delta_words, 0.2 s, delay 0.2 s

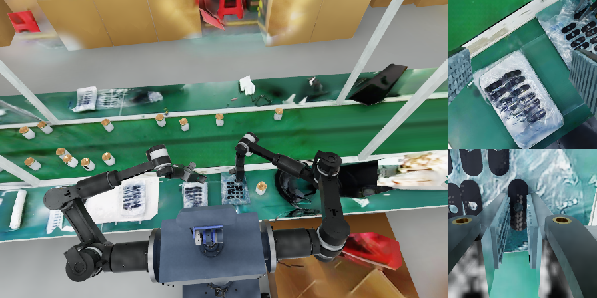R 65 1369 589, 0 100 0, -5 0 100, 13. L -146 1121 512, 21 90 39, 87 1 -49, 71. Camera 1398, -1 87 50, 100 1 0

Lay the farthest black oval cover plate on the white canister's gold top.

R right 31 up 74 near 15 tipaway 0 close 2 L right 5 away 1 tipaway 0 open 1
